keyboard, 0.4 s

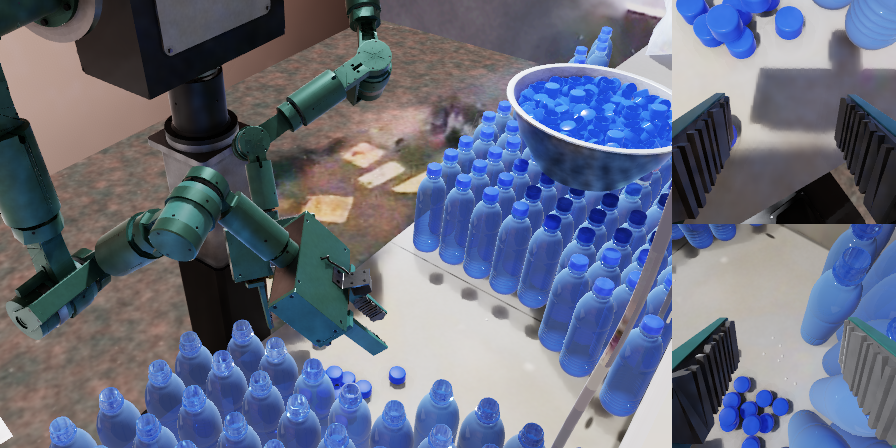R 51 632 574, 67 75 -3, -5 0 -100, 51. L -84 790 744, 17 82 -54, -95 0 -31, 51. Base. Camera 873, 0 62 78, 100 0 0

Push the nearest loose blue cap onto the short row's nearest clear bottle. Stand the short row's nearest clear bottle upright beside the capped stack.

R> x2 L> x1 B 21 -1 0.1
